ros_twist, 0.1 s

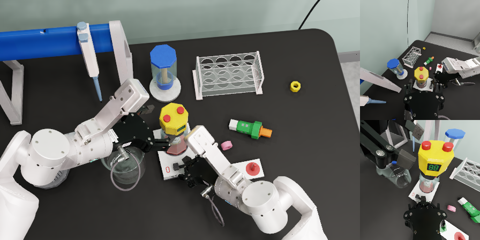R 480 -71 63, 61 48 -64, 62 -79 0, 0. L 521 -12 195, 39 -73 -56, -88 -47 0, 71. Camera 179 -19 1007, 39 -4 -92, -11 -99 0

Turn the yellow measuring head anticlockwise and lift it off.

right_twist: {linear: {x: 0.009, y: -0.004, z: 0.026}, angular: {x: 0.17, y: -0.08, z: 0.34}}
right_gripper: {position: 0.040}
left_twist: {linear: {x: 0.000, y: 0.000, z: 0.000}, angular: {x: 0.00, y: 0.00, z: 0.00}}
left_gripper: {position: 0.071}
